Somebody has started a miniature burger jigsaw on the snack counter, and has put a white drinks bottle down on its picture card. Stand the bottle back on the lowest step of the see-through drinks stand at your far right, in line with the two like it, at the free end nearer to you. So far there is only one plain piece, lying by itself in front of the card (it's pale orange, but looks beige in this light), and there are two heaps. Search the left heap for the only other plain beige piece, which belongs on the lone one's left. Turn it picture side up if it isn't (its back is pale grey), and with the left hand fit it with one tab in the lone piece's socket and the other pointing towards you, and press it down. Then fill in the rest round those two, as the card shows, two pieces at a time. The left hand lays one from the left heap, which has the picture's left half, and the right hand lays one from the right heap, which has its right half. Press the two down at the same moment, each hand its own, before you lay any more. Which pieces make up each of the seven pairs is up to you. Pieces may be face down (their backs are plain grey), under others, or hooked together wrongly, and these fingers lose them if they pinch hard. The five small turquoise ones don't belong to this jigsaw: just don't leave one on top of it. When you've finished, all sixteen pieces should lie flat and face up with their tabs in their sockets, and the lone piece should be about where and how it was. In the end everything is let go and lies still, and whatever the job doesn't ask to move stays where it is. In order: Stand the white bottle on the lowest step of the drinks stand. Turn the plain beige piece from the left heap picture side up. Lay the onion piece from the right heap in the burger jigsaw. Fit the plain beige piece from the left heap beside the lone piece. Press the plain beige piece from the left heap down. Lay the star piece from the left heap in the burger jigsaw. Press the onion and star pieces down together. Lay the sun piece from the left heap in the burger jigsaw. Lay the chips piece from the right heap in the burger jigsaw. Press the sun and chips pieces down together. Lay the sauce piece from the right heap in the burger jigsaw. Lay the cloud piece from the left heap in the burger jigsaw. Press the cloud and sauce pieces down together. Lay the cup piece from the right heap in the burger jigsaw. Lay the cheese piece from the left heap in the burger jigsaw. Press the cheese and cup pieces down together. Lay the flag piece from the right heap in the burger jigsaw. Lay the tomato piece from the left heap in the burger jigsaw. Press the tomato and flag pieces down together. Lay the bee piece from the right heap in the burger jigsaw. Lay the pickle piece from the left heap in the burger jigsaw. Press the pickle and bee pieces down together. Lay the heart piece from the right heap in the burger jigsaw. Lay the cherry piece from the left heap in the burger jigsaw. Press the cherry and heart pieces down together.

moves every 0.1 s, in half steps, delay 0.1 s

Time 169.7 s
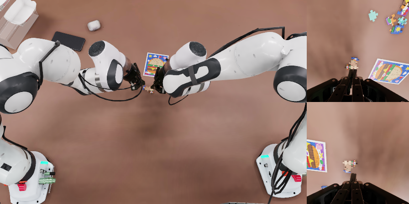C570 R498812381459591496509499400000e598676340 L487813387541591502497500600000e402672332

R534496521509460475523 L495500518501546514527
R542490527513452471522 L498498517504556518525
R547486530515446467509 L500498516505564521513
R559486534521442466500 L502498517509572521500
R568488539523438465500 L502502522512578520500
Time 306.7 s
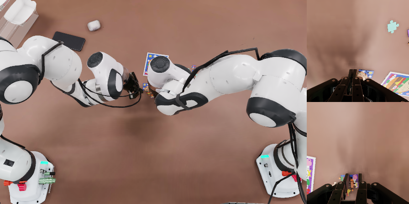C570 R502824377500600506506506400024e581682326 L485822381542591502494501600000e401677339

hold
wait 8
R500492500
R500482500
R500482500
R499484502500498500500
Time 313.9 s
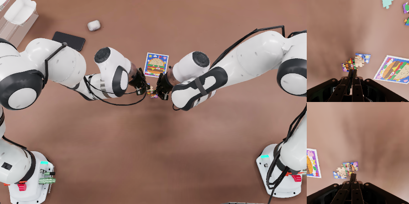C570 R501815377458591500505502400000e601677344 L493816383543590503494500600000e404676335

R496468503 L482472488
R498474504 L486478488
R499478502 L490482490
R498478504 L491482491
R498478504 L491482491
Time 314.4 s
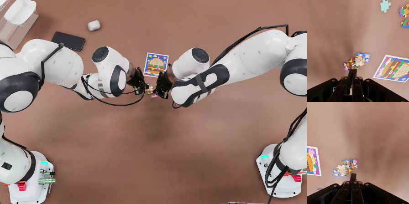C570 R500813376459591497506500400000e602676343 L492814383543590503494500600000e403673332

R500478504 L493482492
R502484505 L495486493
R503490504 L497492494
L497498496
hold
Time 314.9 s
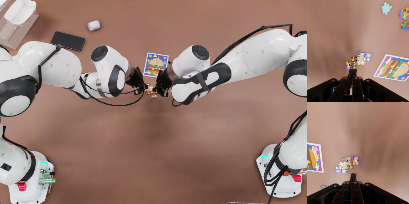C570 R500810377458591497507500400000e604675342 L491811381542591503493500600000e402671330

R502506496 L501506503
R502506496 L503506504
R502506496 L503504504
R502506496 L504504502
R501504498 L504504502
R501504498 L504504502
L504504502
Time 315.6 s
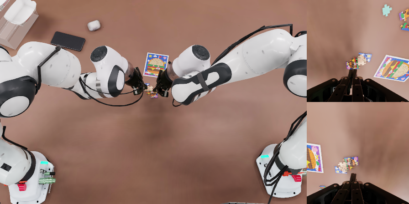C570 R501810377459591497507500400000e603675342 L490811381542591503493500600000e402671329

L504504502
L504504502
L504504502
R498508504510506503500 L521514502
R500516504519510503500 L537520504498502499500
R499518502519508503500 L537520504
R499530497513508500500 L533530506
R498532499507508499500 L521534507
R497534505504508500500 L515536510
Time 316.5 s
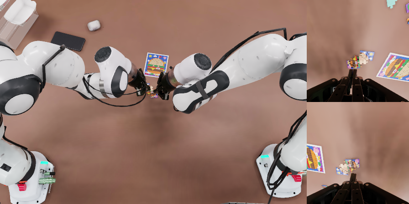C570 R501812376457590505505508400000e601675340 L494814380542591501495502600000e404673331

R496534507502506501500 L512534511
R496526507502506501500 L511522513
R494524506 L510520512
R494522508 L510518512
R493522505 L510518510505502498500
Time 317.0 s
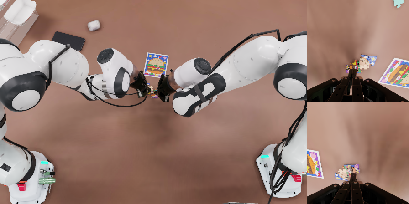C570 R502817377458590507503510401000e598677342 L495819380542591499493504600000e406677335

R490524506 L510520510505502498500
R490524506 L510518510505502498500
R490518506 L509512509506502497500
R487514507 L509508509506502497500
R486508509 L509504509506502497500
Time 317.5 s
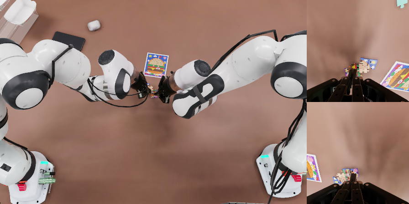C570 R502820376458590508503510400000e597679343 L495822380541591500493504600000e407678336

R486506509 L508500511505502498500
R486506509 L505500512
R486506509 L505500512
R487506507 L504500509
R488504505 L503502506
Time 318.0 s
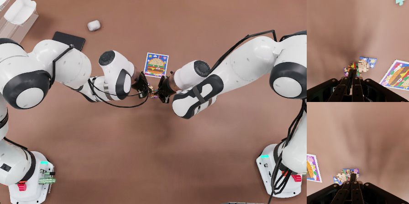C570 R502820377458590508503510401000e596679343 L495822381542591501494502600000e408679337

R492504502
R496502503
hold
hold
hold
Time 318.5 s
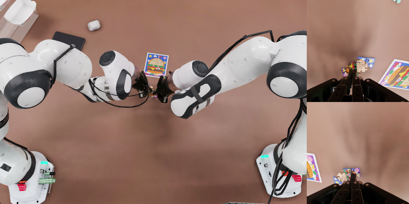C570 R500821377457590509502510401000e595681344 L496822382542591502494501600000e408680337

hold
hold
R503498499
R503498499
R503498499
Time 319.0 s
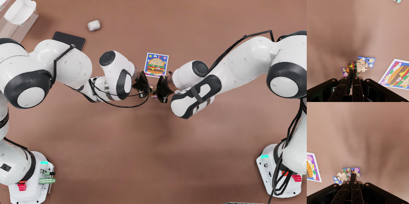C570 R500821377457590509502510401000e595681344 L496822382542591502494501600000e408680337

R503498499
R504502497 L499502497
R504504497 L497506496
R504508497 L497508496
R505512496 L496512495
R505516496 L496514495
R506518494 L496516495
R506520494 L496516495
R506518494 L496514495
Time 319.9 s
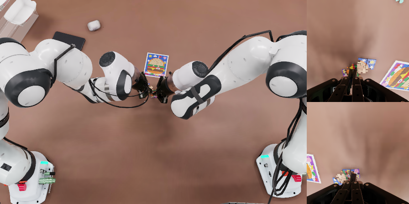C570 R500822377457590508502510401000e595681344 L496823381542591501494501600000e408680338

R507518495 L492514494
R510518494498500499500 L488514489
R512518495497498496500 L482516486497500501500
R514518496 L480518482
R512514495 L480516482
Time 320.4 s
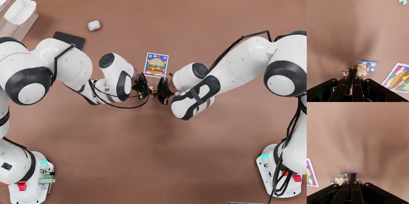C570 R501824377458590508502510400000e594683345 L496825381543590502494501600000e407681340

R512514495 L480516482
R510514494 L482516483
R510514494 L482516483
R512514495 L482516483
R510514494 L482516486
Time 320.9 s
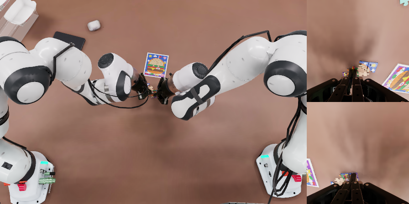C570 R501824377458590508502510400000e594683346 L495825381543590501494501600000e407681340

R510514494 L484514487
R510514494 L484514487
R507500495498498499500 L490500493
R505486496500498500500 L495488497499500502500
R502474496 L500476500
R499462497 L504464505
R498456499 L502458505
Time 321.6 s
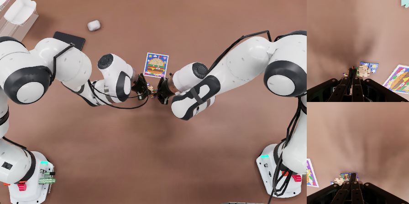C570 R501824377458590508502510400000e594682346 L495825380543590502494501600000e407681340

R498448499497498501500 L497450505
R496438500495496502500 L495440504
R495428502492494502500 L490434502502498501500
R494422503490494502500 L485430499
R492420507492492502500 L481430497
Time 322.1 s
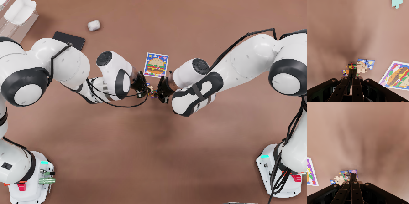C570 R502821376458591503503505400000e597680345 L494821382543590502495500600000e406679338

R489424508493492501500 L481434497
R486430506495492502500 L483436498
R485442503498494504500 L488448498
R483452502 L493456496
R484460500 L496464495
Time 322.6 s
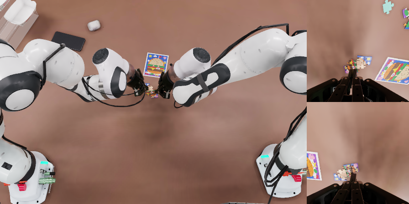C570 R502815377459591497506499400000e603677345 L491816382543590503495499600000e403674334

R487464500 L499468497
R487466500 L499470497
R487466500 L501470498
R488468501 L501470498
R492474502 L501478498
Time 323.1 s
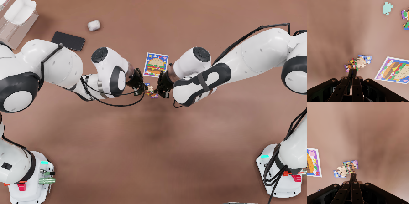C570 R501813377458591497507500400000e604676344 L491814382543590502494500600000e403673332

R496484503 L499488497
R499494502
L497506501
R500506500 L499510502
R501506498 L501508503
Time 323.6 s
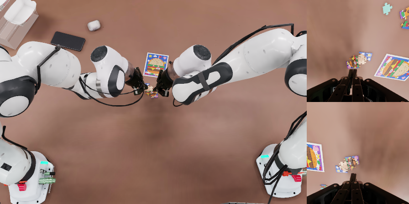C570 R501809377458591497507500400000e605674342 L491811381542591502494500600000e402671329

R501506498 L503506504
R499506497 L505506503
R498506499 L505506503
R498506499 L505506503
R498506499 L505506503
R498506499 L504506505
R498506499 L504504505
R498504499 L506502506
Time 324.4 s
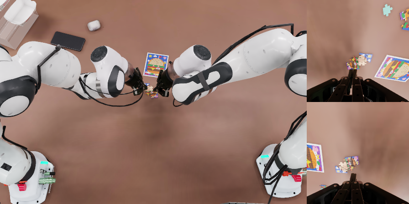C570 R501809377458591497507500400000e604675342 L490811381542591502494501600000e402671329

L506500506
L506500506
L504500505
hold
hold
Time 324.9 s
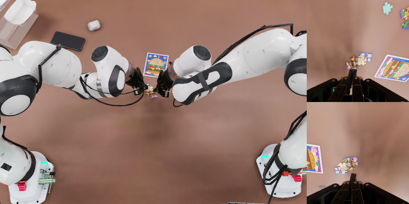C570 R501810377458591497507499400000e604675343 L491811381542591502494501600000e402672330

hold
hold
hold
R500508504511506501500 L498500524
R502516505520510501500 L497500548
R504518500518510500500 L498502546
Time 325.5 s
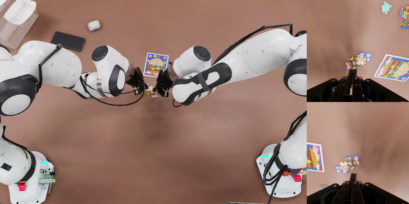C570 R500810378457590500506503400000e603675342 L491811383542591503494500600000e402672331

R507534490511508497500 L497518544
R509542491505508498500 L501530532
R510540498503508499500 L502532522494502499500
R510538503500506500500 L503534515496502500500
R508536502 L503532511
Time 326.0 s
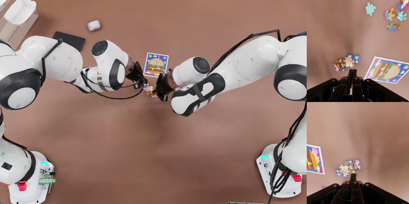C570 R500815377457590508504511401000e598677341 L491814390542591504492500600000e403675335

R506528501 L503528506497506501500
R504522502 L503524504498506499500
R501514503 L501516503
R498508504 L500516504
R498504504 L501514503
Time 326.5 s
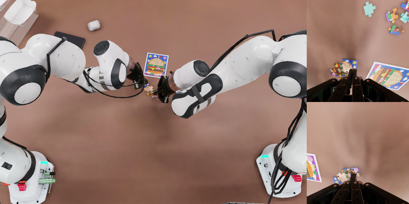C570 R501820377457590508502510401000e596680344 L491819391542591502492502600000e404678339

R497502505 L503516499
R497500505 L504514497
R497500505 L504510497
R496502503 L504504500
L504500500
